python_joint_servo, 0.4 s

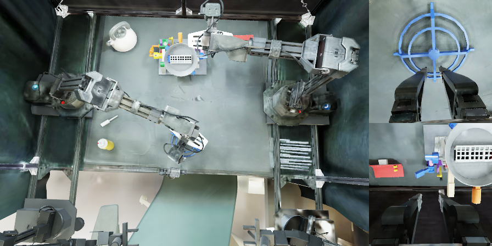R joints -12 2 8 -31 73 85, 180 -99 210, 53 3 -85, -4 100 1, 28. L joints -18 44 -30 0 75 102, -166 -51 37, 0 -1 -100, 51 86 -1, 19. Camera -291 -28 1016, 18 0 -98, 4 -100 0
right.servo_j([-0.207, 0.038, 0.135, -0.549, 1.274, 1.482])
right.gripper.move(0.028)
left.servo_j([-0.311, 0.765, -0.515, -0.003, 1.312, 1.772])
left.gripper.move(0.019)

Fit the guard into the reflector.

left.servo_j([-0.310, 0.777, -0.485, -0.003, 1.280, 1.773])
